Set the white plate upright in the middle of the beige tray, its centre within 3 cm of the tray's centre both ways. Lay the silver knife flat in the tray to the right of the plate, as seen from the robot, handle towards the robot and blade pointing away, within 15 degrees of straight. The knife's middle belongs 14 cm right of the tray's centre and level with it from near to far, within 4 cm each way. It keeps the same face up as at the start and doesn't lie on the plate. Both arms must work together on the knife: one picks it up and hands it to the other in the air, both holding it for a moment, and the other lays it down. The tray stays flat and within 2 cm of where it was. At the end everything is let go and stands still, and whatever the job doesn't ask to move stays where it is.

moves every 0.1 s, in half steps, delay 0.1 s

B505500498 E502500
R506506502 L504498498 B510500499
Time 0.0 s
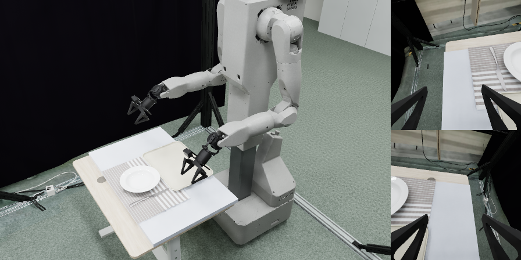C534 R410765672429559463445484582089e541737749 L491770552439562451448514584089e612737641 E500564

R506506502 L504498498 B515500500
R504506500 B518500500
R503504499 B519500500
B519500500
B519500500
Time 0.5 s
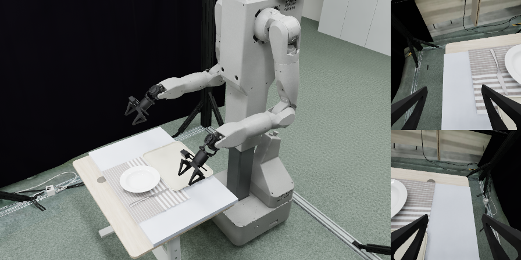C534 R406765669429559463445484582089e537737746 L486770549439562451448514584089e609737638 E500564

B519500500
B519500500
B520500500
B520500500
B520500500
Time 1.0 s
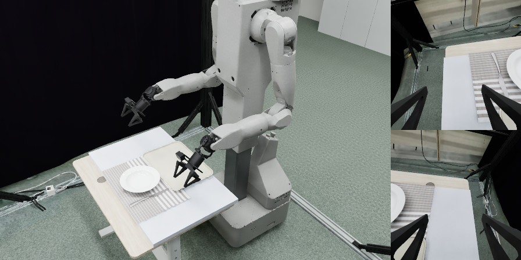C534 R401765666429559463445484582089e532737743 L481770546439562451448514584089e604737635 E500564

B520500500
B519500500
B519500500
B519500500
B519500500
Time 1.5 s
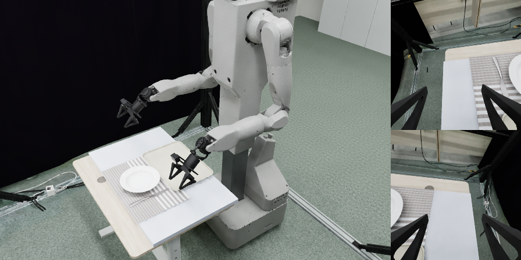C534 R396765663429559463445484582089e527737740 L477770543439562451448514584089e599737632 E500564

B519500500
B519500500
B519500500
B520500500
B520500500
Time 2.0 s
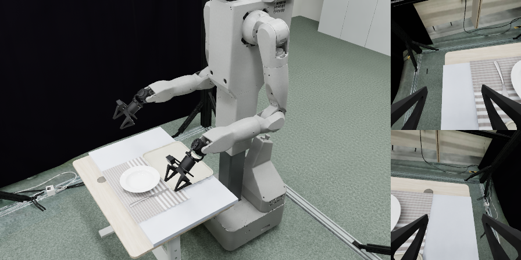C534 R391765659429559463445484582089e522737737 L472770540439562451448514584089e594737629 E500564

B520500500
B519500500
B519500500
B519500500
B519500500
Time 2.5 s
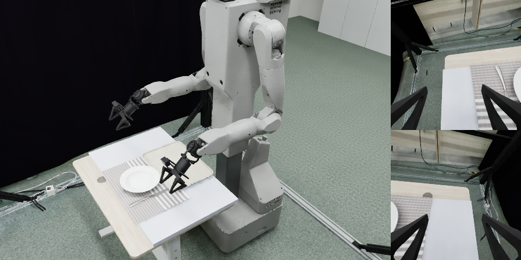C534 R385765656429559463445484582089e516737733 L466770536439562451448514584089e588737625 E500564

B519500500
B519500500
B520500500
B515500500
B510500500
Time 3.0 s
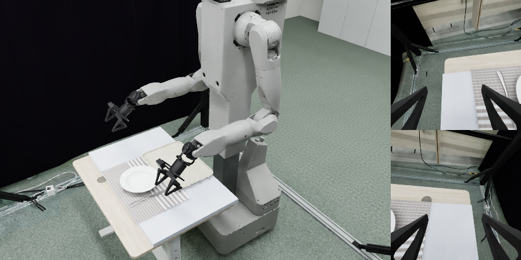C534 R381765653429559463445484582089e512737731 L461770533439562451448514584089e584737623 E500564

B505500500
hold
hold
hold
R508506495497498493460
R514514493492498487460
